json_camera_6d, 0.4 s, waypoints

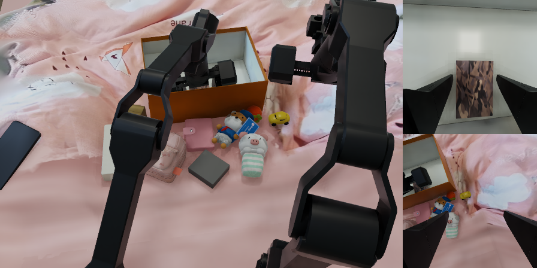R 215 -98 670, 7 14 99, 98 15 -9, 86. L -4 -115 937, 6 29 96, 98 -17 -1, 67. Camera 775, 0 -59 -81
{"right": {"position": [0.215, -0.098, 0.670], "rotation": [0.159, -0.979, 0.126, 0.985, 0.148, -0.093], "gripper": 0.086}, "left": {"position": [-0.004, -0.115, 0.937], "rotation": [-0.162, -0.942, 0.292, 0.985, -0.174, -0.013], "gripper": 0.067}}

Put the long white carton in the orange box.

{"right": {"position": [0.215, -0.098, 0.670], "rotation": [0.159, -0.979, 0.126, 0.985, 0.148, -0.093], "gripper": 0.086}, "left": {"position": [-0.006, -0.121, 0.926], "rotation": [-0.162, -0.943, 0.290, 0.985, -0.173, -0.013], "gripper": 0.067}}
